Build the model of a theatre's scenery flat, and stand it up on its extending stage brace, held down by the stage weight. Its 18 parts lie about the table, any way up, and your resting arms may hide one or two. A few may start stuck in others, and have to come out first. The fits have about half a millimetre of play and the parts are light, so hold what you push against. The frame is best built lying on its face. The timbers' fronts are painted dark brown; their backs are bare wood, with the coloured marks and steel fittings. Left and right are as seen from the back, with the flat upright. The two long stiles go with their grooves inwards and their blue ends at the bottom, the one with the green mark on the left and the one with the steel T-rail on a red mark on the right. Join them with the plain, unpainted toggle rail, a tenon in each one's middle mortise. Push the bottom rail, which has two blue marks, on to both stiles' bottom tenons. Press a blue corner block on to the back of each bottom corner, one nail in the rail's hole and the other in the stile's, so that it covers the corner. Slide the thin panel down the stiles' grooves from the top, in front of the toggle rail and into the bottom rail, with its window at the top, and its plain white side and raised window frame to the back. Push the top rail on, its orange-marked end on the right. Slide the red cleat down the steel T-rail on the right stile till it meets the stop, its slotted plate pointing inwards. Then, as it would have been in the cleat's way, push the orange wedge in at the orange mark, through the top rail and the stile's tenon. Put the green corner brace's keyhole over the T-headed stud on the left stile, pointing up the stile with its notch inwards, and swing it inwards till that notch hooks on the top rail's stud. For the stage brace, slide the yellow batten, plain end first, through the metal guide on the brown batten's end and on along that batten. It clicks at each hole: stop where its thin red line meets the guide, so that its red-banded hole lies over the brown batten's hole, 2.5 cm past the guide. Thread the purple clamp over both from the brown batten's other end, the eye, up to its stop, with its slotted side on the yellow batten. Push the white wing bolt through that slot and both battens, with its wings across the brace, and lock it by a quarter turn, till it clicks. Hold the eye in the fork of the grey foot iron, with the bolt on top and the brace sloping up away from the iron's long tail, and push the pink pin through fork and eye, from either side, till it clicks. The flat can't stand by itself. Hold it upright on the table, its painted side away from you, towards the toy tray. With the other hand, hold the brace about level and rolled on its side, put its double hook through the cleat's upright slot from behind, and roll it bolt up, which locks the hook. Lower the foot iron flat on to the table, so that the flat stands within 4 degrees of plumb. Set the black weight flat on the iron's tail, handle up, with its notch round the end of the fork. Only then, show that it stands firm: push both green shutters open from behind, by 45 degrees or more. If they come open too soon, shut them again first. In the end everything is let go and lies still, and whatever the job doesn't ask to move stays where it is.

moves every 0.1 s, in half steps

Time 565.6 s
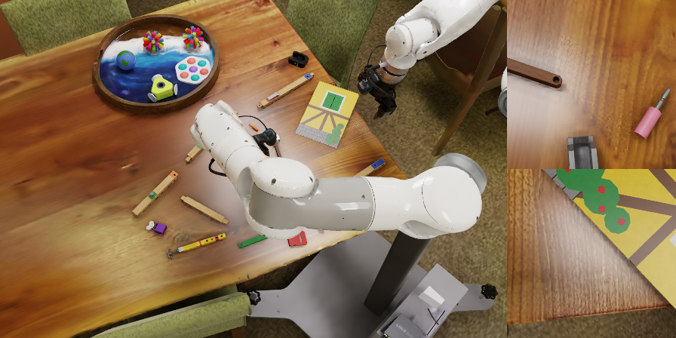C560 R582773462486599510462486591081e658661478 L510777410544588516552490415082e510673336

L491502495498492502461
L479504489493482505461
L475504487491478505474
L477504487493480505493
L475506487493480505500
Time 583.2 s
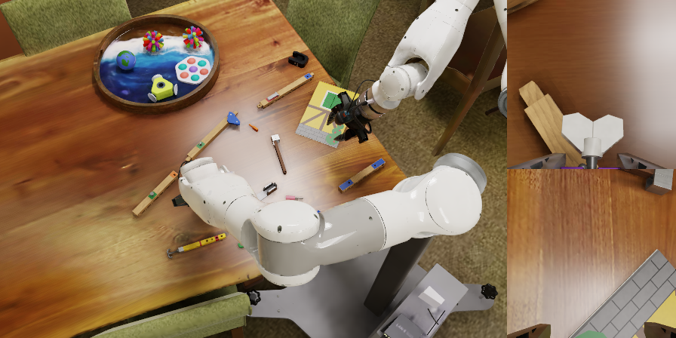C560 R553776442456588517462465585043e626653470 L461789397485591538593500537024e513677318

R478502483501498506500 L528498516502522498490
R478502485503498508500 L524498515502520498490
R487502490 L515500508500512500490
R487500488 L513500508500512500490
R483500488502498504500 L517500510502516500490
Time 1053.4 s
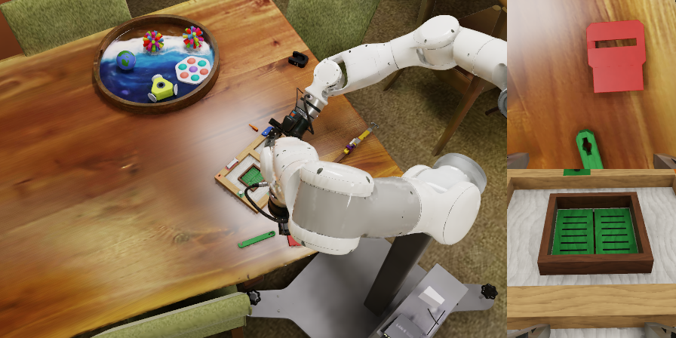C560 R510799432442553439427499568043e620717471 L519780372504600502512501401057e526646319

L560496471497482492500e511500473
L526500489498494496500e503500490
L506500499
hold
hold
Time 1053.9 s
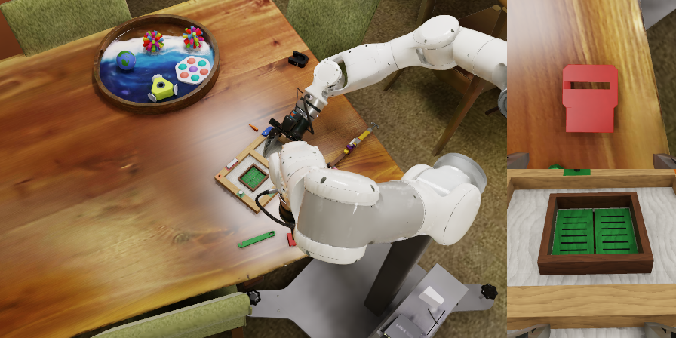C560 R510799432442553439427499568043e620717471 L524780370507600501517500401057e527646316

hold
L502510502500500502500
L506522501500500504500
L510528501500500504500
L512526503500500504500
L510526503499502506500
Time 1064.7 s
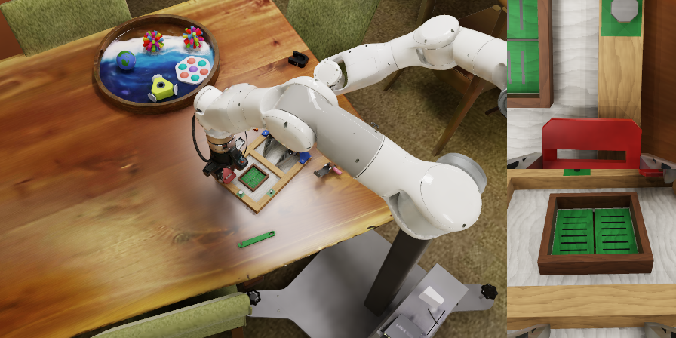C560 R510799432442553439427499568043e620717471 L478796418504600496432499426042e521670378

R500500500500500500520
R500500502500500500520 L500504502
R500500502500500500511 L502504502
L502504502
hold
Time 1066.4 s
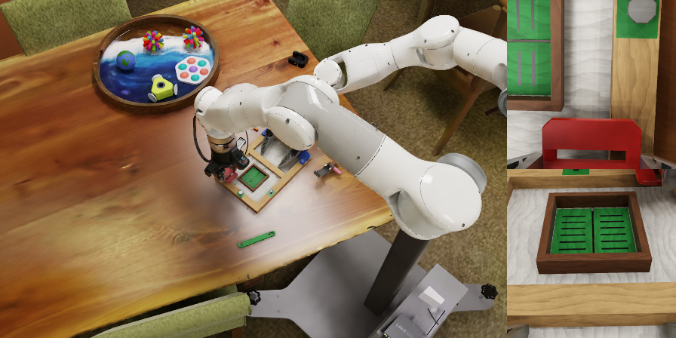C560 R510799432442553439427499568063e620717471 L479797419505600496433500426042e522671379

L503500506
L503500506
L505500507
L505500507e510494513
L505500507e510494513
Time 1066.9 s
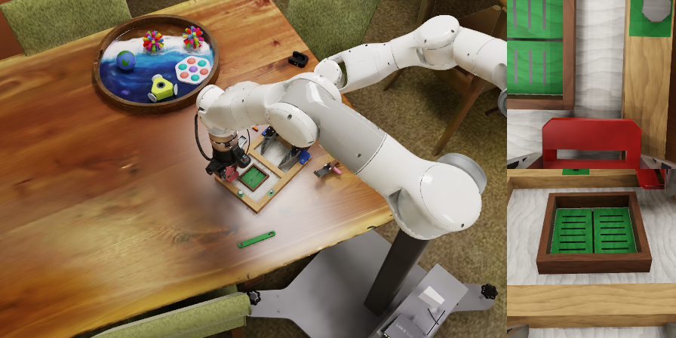C560 R510799432442553439427499568063e620717471 L480797420505600496433500426042e523671381

L505500507
L503498504
L505498507
L505500507
L505500507
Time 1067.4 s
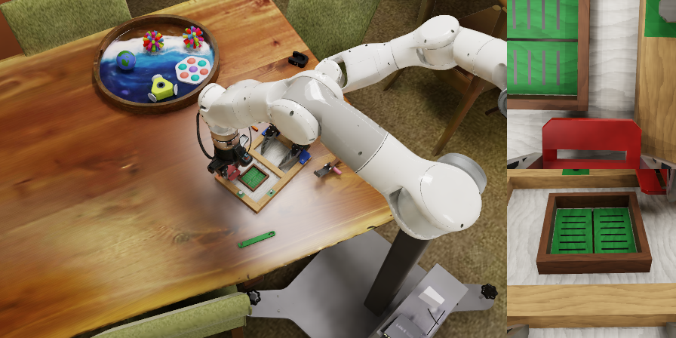C560 R510799432442553439427499568063e620717471 L481797421505600496433500426042e524671382

L503500504
L503500504
L505500507
L507498509
L507498509
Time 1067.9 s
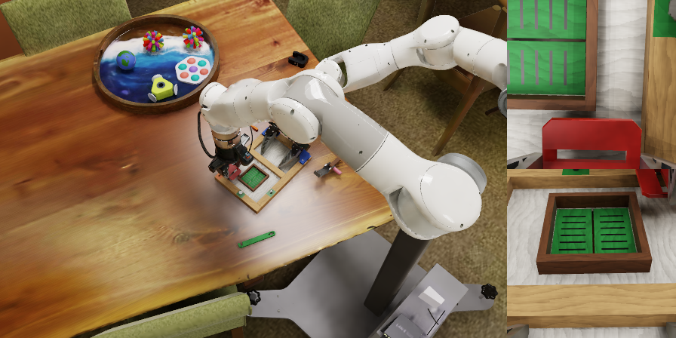C560 R510799432442553439427499568063e620717471 L482797422504600496433500425042e524671383

L507500509
L507500509
L505500509e511494511
L505500507e511494511
L505498507
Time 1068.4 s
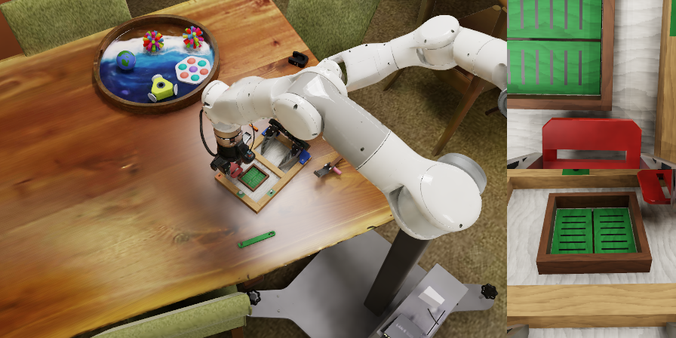C560 R510799432442553439427499568063e620717471 L483797423504600496433500426042e525670384

L507498507
L507500507
L505500507
L505500507
L505500507
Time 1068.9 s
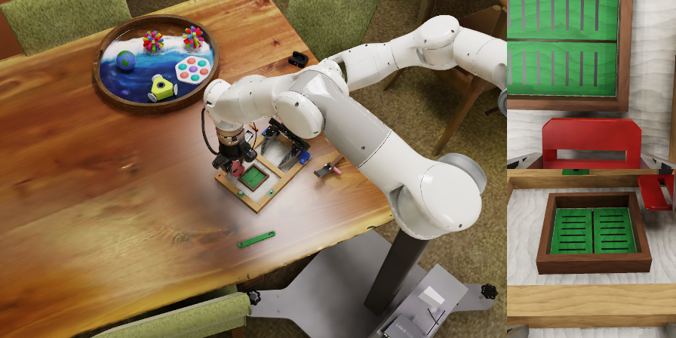C560 R510799432442553439427499568063e620717471 L484797425505600496433500425042e526670385

L505500507
L505500509
L505500509
L505500509
L505500507
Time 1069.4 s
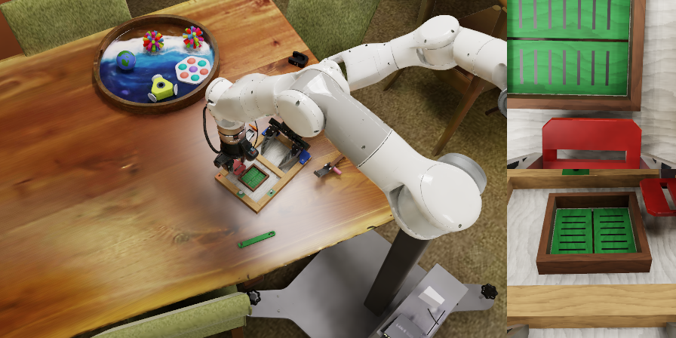C560 R510799432442553439427499568063e620717471 L485797426504600496433500426042e527670386

L507500509
L507500507
L505500507
L505500507
L505498507
L505498507
L505500507
L505500507
L505500505
L503500504
L503500504
L504500502502500500514
L502500502502500500513
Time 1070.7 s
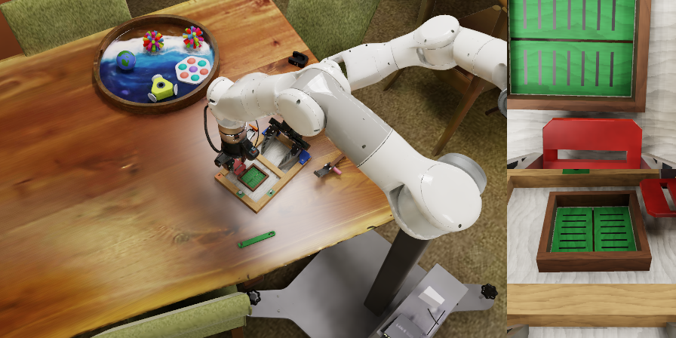C560 R510799433442553439427499569063e620717471 L486797427504600496433500426048e527670386

L502500500500500500511
L495500493
L493500495
L493500495
L493500493
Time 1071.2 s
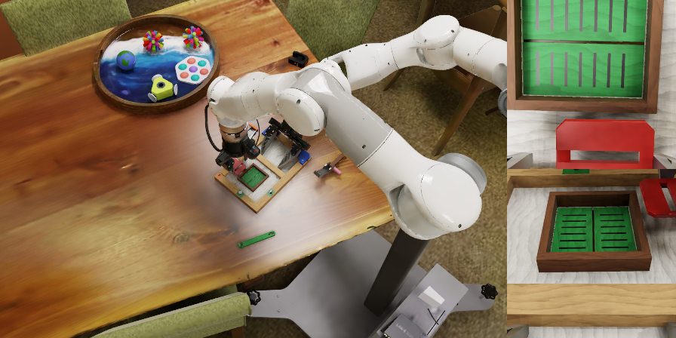C560 R510799433442553439427499569063e620717471 L486797427505600496433500426054e527670386

L495500495
L495500495
L497500496
L496500498
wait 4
R511472511 L498468500
R519444522 L496436500
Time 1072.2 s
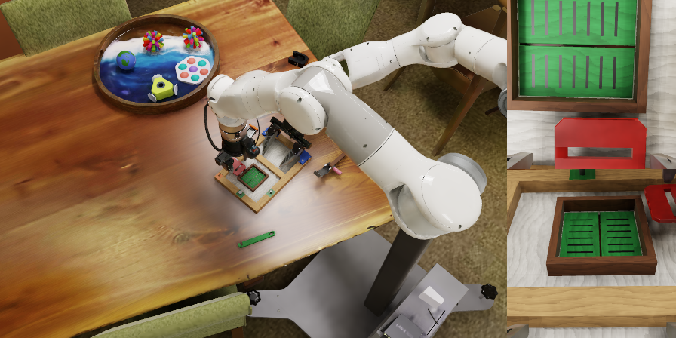C560 R511796434442553438427500568063e622715472 L486793426504600496433500426054e528668386

R517446522 L496448503502496502500
R517466508 L502480500502492502500
R520478502 L508492499500492500500
R517478508 L503488504502492500500
R517476508 L503488504502490500500
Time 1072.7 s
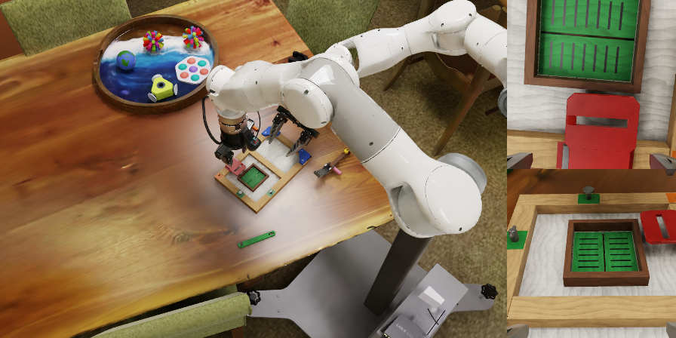C560 R516788436442553438427500568063e629710477 L486786427503600497438500421054e529662385

R515476508 L504488502502490502500
R515476510 L503488504502492502500
R511482507 L504492502502494502500
R515486508 L504498502502492502471
R521486507 L506500503502488502471
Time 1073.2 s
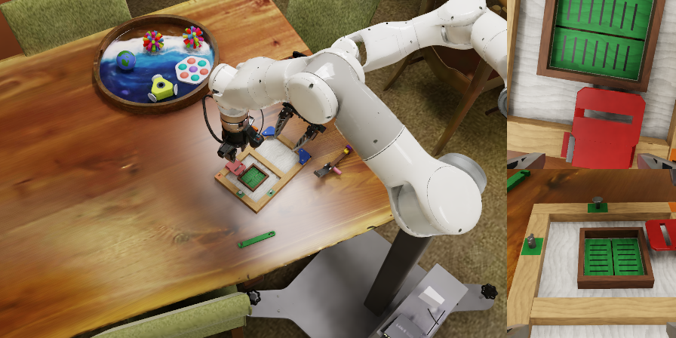C560 R520783437442553438427500568063e634707480 L486784428501600499445500417035e531659385

R523484509 L505500505502486502483
R523484507 L505500505502486502500e499492494
R525486507 L505502505504486502500e497492492
R519492506 L509500507504490500500
R519494506 L513502510504480502500
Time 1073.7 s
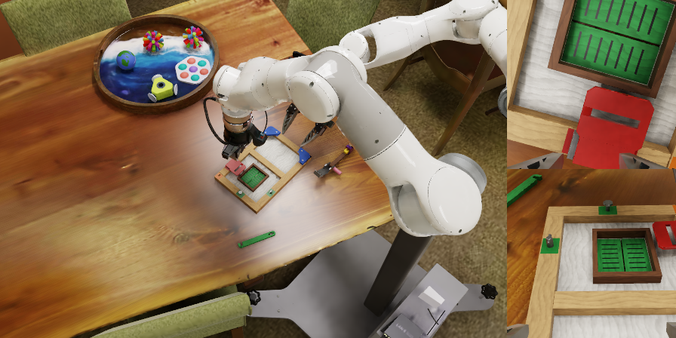C560 R526779438442553438427500568063e641704482 L487785429498600501457500410026e532658385

R523494507 L512502516507468505500
R525496509 L517504512507466505500
R527498507 L515504510507464505500
R529500508 L517504512510464503500
R529502510 L519504512510464503500
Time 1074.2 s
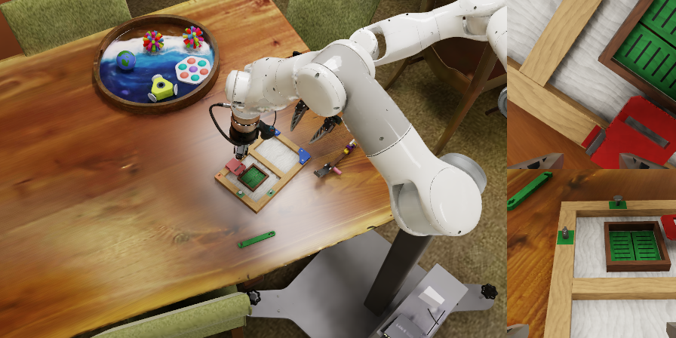C560 R531778439442553438427500569063e646703482 L489785432492599507485506401026e534655385

R527502507 L519504512510464503500
R527504507 L520504515512466503500
R530504506 L518504514512466501500
R530504506 L518504516512466499500
R530502506 L516504516514466502500
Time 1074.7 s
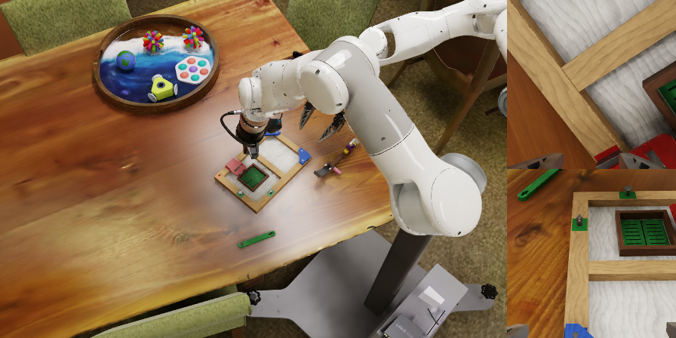C560 R539778441442553439427499569063e653702483 L491786435484598514521517404026e536652385

R530502506 L516502516514466502500
R529502508 L520504515514464500500
R529504508 L516502516514464500500e488498486
R529504508 L518504516514466498500e486500484
R530504506 L520504519516466498500
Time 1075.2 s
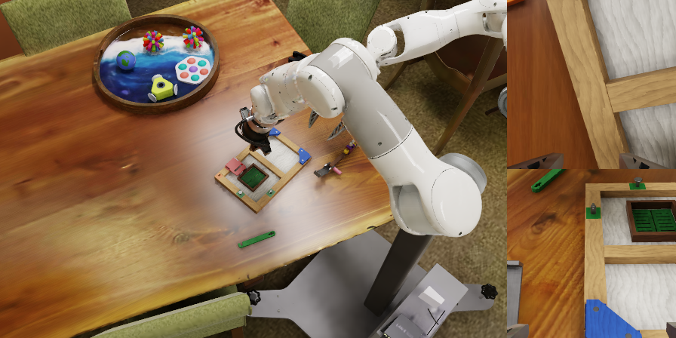C560 R545778442442553439427499569063e659700482 L494787439477595520551529419026e534652382

R530502506 L520508515516466498500
R530502506 L519508512516468498500
R528496505 L519506512516468498500
R526490505 L519506512517466496500
R524488505 L519506512519466496500
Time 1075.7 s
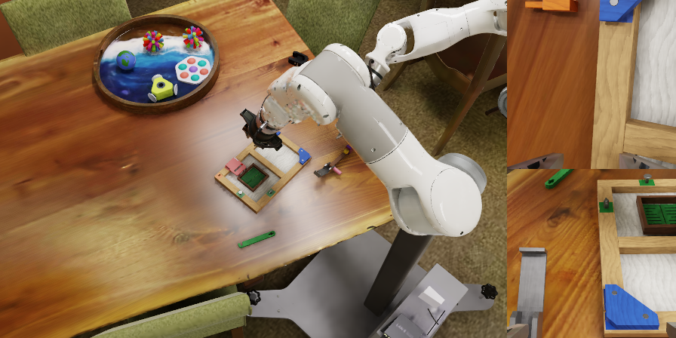C560 R552776443442553438427499569063e665699482 L496787442471592527573540444026e531653380

R525488507 L517506512519468496500
R525488507 L521506513519468494500
R525488507 L519506512519468494500
R516494504 L519506512519468494500
R506498503 L517506512519468494500
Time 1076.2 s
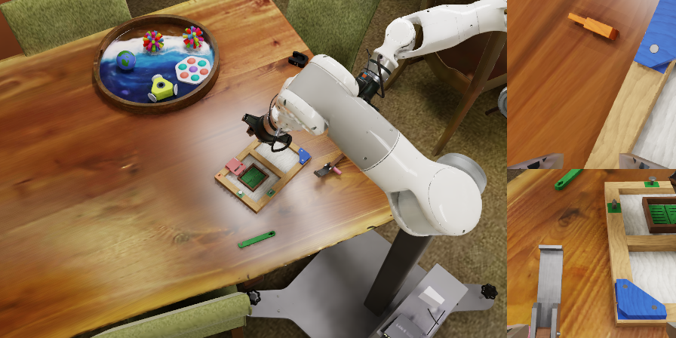C560 R557773444442553438427499569063e670697481 L499788446464588533587544476026e526657377

L516506514521468494500
L517506512521470494500
L519506510521470492500
L517504510521470492500
L517506510521470492500
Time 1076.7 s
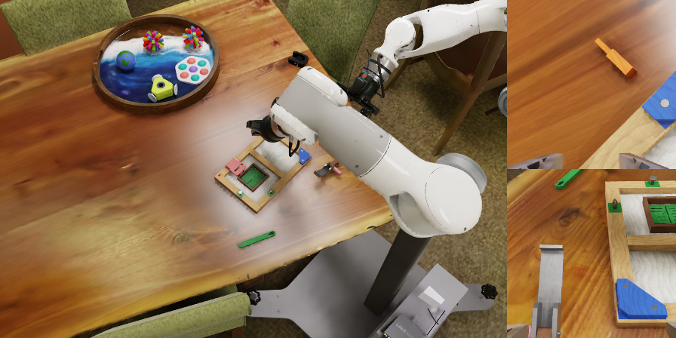C560 R557773444442553438427499568063e670697481 L501789449458582539591541511026e522662375

L517506512521470490500
L517506510519472490500
L515504510519476492500
L513504506515482494500
L512504503511486495500
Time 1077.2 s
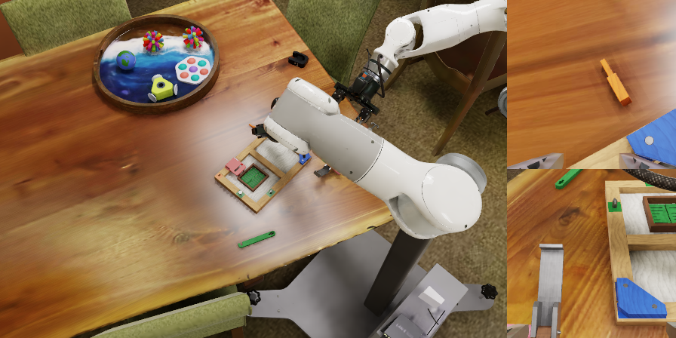C560 R557773444442553439427499568063e670697481 L503790451454578543588532536026e520668374

L509502505510488497500
L510504503509488495500
L508504501509488495500
L507502505511488495500
L510504503511488495500
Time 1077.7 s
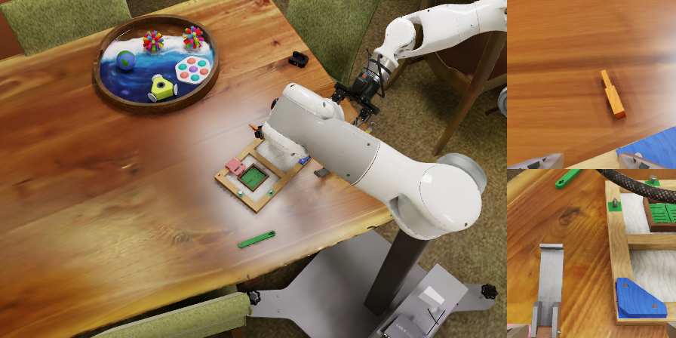C560 R557773444442553439427499568063e670697481 L505790453452575545584525548026e519671374

L510504503511488495500
L510504503509488495500
L510502503509488495500
L507502505511488495500
L508504503511490495500
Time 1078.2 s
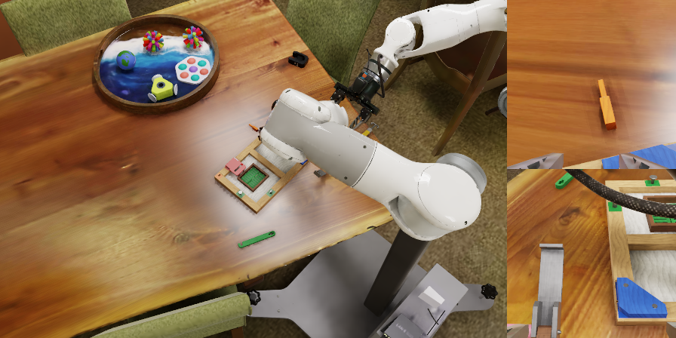C560 R557773444442553439427499568063e670697481 L506790454450572547579517559026e518674374

L506504499504494497500
L506502501504494497500
L506502503506492497500
L506504501506492497500
L506502501506492497500
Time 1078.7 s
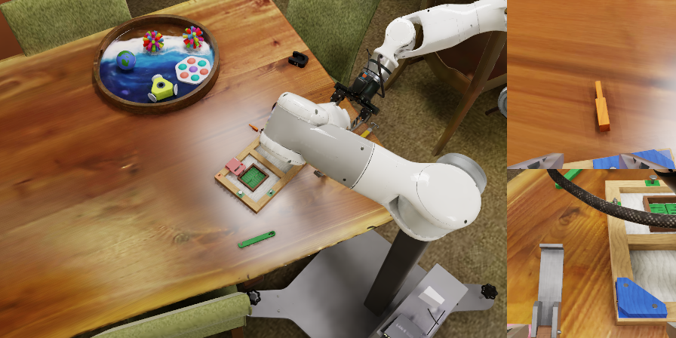C560 R557773444442553439427499568063e670697481 L506790455448571548576511565026e517677374

L506502503506492497500
L508502501506492497500
L506502501506492497500
L508502503507492495500e495516493
L508504501507492495500e495516493
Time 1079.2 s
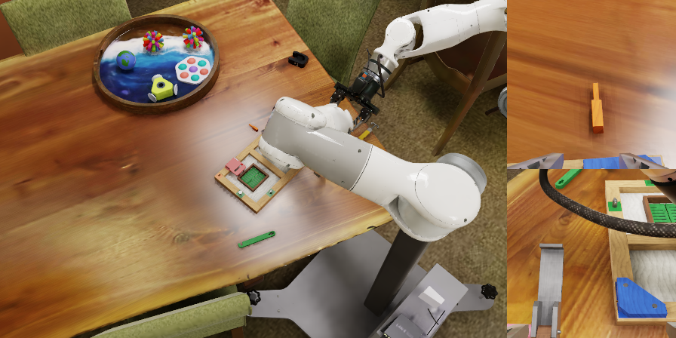C560 R557773444442553439427499568063e670697481 L507791455447569549572506570026e517679374

L506502503508492497500
L506502503508492497500
L506502503506494497500
L504500502
hold
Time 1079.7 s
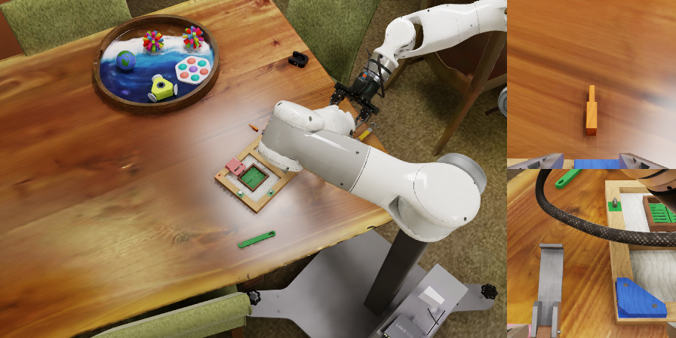C560 R557773444442553439427499568063e670697481 L508791456446567550568500574026e516682374

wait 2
L495508505500500500491
L486514512500500500491
L484514516500500500494
L486512516
L493510511
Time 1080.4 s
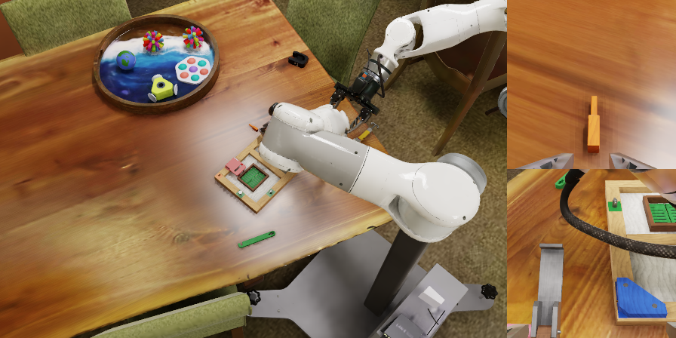C560 R557773444442553439427499568063e670697481 L505794459445567550567500574017e517684375

L493510509
L493510511
L491510511
L495508509
L497506506
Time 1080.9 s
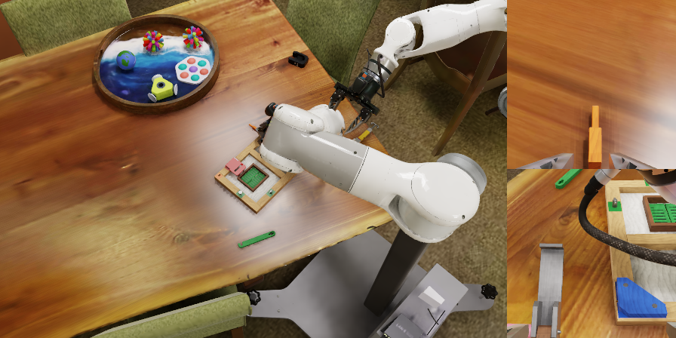C560 R557773444442553439427499568063e670697481 L502796461445567550567500574017e517686376

L499504506
L497504506
L499504506
L499506506
L499506506
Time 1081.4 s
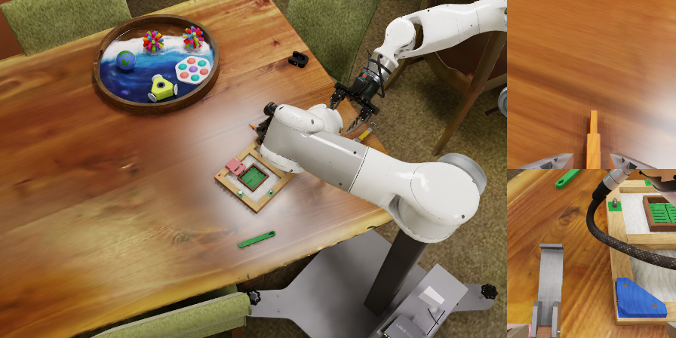C560 R557773444442553439427499568063e670697481 L501797462445567550567500574017e517687376

L500506504
L500504504
L499504506
L497504506
L499506506
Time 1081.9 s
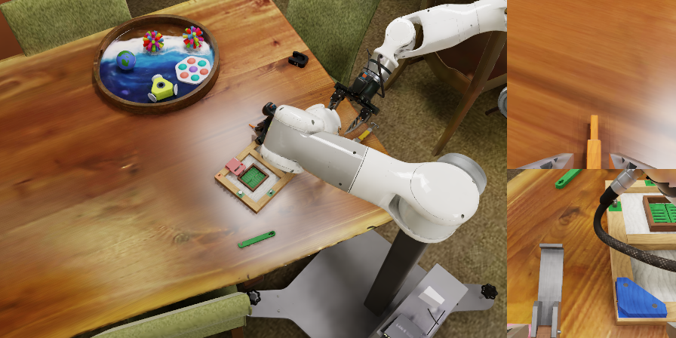C560 R557773444442553439427499568063e670697481 L500798463445567550567500574017e517688376

L499506506
L499506506
L498504504
L500506504
L500506504
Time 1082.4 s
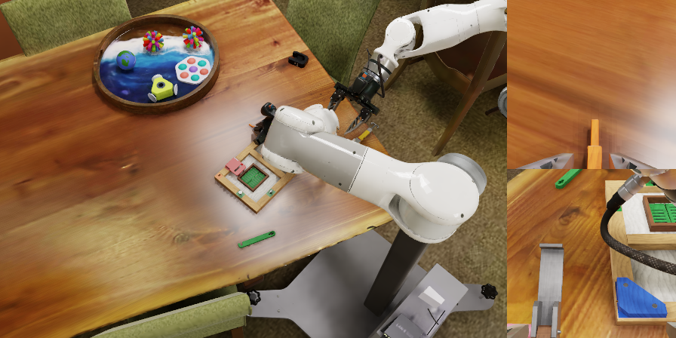C560 R557773444442553439427499568063e670697481 L499799464445567550567500574017e518689377

L499506506
L499506506
L499506506
L500506504
L497504506
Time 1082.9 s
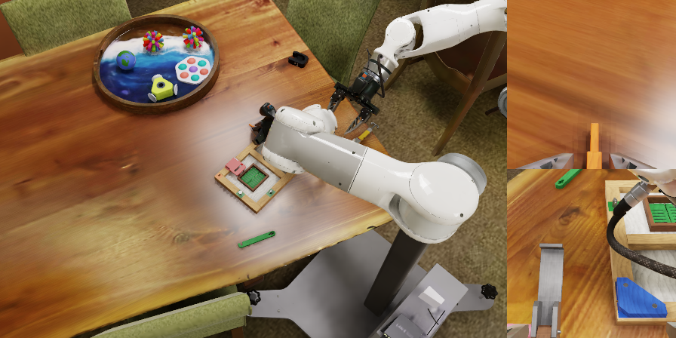C560 R557773444442553439427499568063e670697481 L498800464445567550567500574017e518690377

L500502504
hold
L504502502
L504502502
L504500502
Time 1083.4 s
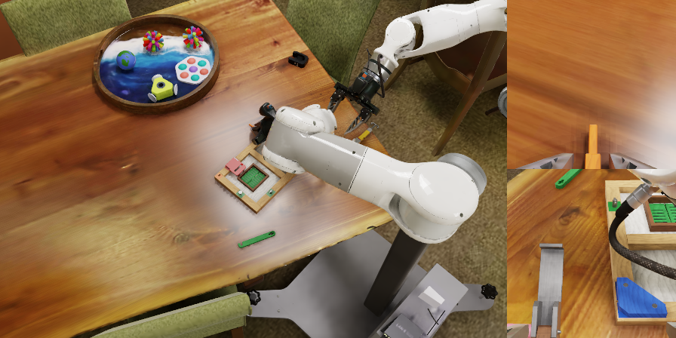C560 R557773444442553439427499568063e670697481 L498801465445567550567500574017e518691378

hold
hold
L502500500500500500484
L502500500500500500484
L500500500500500500495
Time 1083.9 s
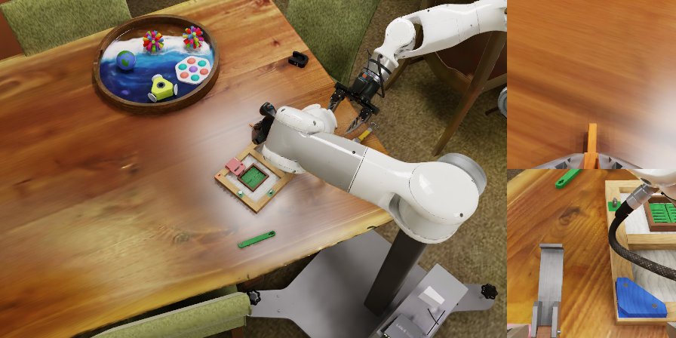C560 R557773444442553439427499568063e670697481 L499801465446568550567500574006e518690377

L500500500500500500495
L500500500500500500495
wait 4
L497470494498500502495
L493438489
L479432473493504509495
L471448454486508516495
L475474455484508516495
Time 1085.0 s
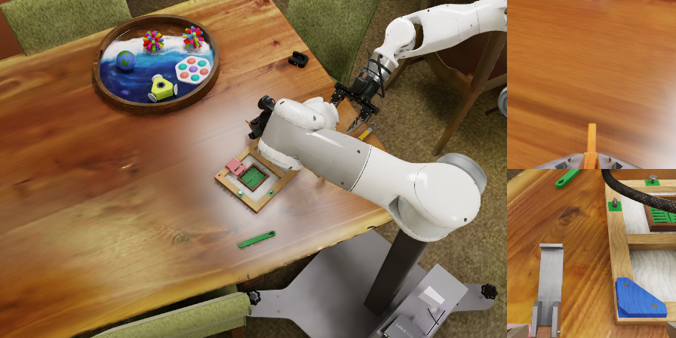C560 R557773444442553439427499568063e670697481 L495788459442567547570510571006e517680374

L482486468486506512495
L485494474484508512495
L483494476482510516495
L481498474480510518495
L483500474478510519495
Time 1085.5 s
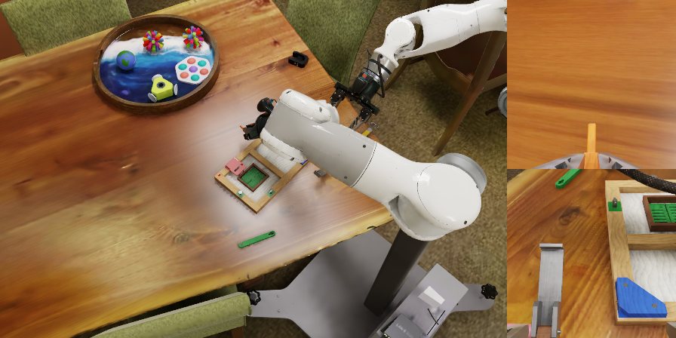C560 R557773444442553439427499568063e670697481 L491787452437566541572530562006e518675375

L483500476476510519495
L483498476476512517495
L479496475474510515495
L479498473472510515495
L479498477472510513495
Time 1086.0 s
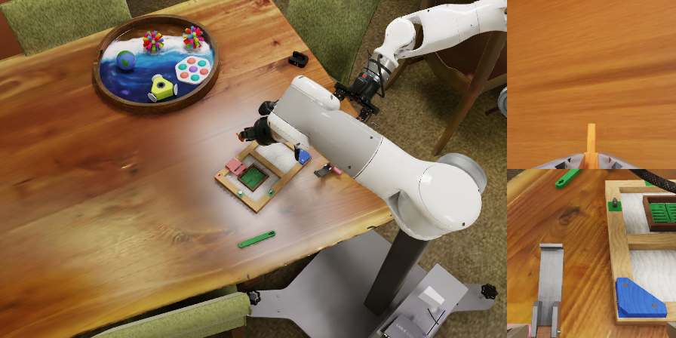C560 R557773444442553439427499568063e670697481 L488787446432566532573552545006e522672380

L477496475471510511495
L479496477469510508495
L481498478469510506495
L481498478467510504495
L479496475467510504495
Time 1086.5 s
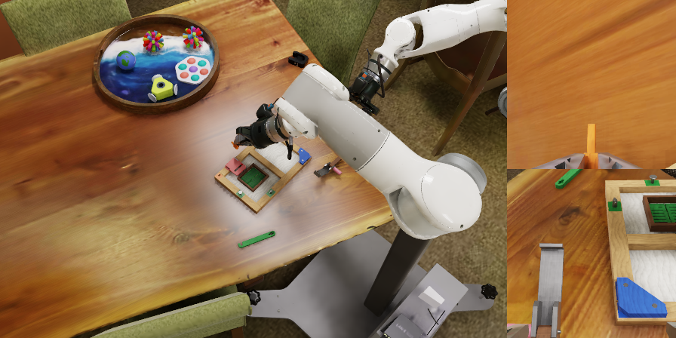C560 R557773444442553439427499568063e670697481 L484788439432571518573566519006e526668384

L478494479466510502495
L479498477464512500495
L478494481466512500495
L479496477466512498495
L480496481466512496495
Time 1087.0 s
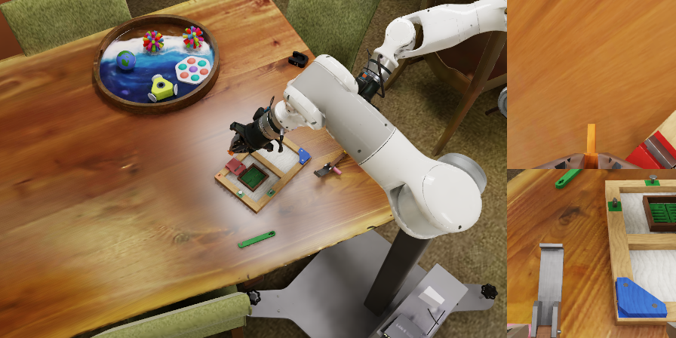C560 R557773444442553439427499568063e670697481 L481788433435576501575565488006e530667388

L478494481464510496495
L482496482465510494495
L482500482467510492495
L482500480467510492495e538504537
L482498482469510492495e549504544
